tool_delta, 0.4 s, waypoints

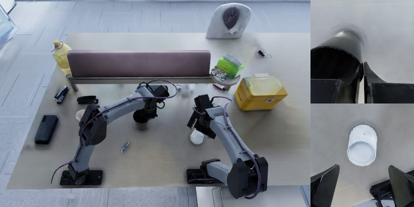R 233 836 377, 17 94 30, 86 0 -50, 87. L -32 861 470, -4 94 34, 100 5 0, 6. Camera 954, 0 84 55, 100 0 0

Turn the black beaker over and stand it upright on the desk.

R504491538503503500501 L499503505499500500526
